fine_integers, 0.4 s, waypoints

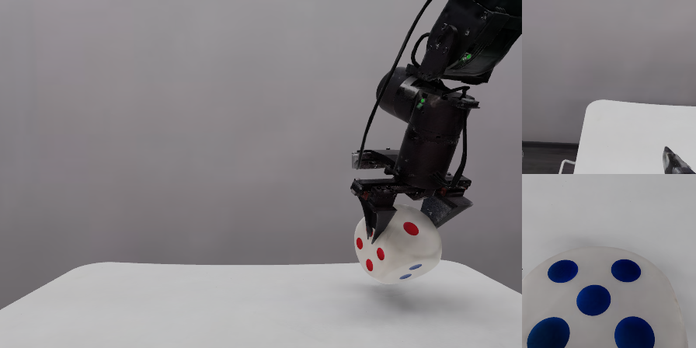R 410 -183 92, 40 13 -91, 30 -95 0, 73. L 248 299 215, 99 -1 -13, 0 -100 1, 88. Camera -37 -5 195, 100 2 -4, 1 -100 -1
40998,-18257,9244,-29686,-4627,-6573,7296,24821,29905,21538,23501,80,20657,8780

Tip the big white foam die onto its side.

39356,-18724,8234,-31068,-4859,-130,6210,24821,29906,21550,23497,81,20662,8780
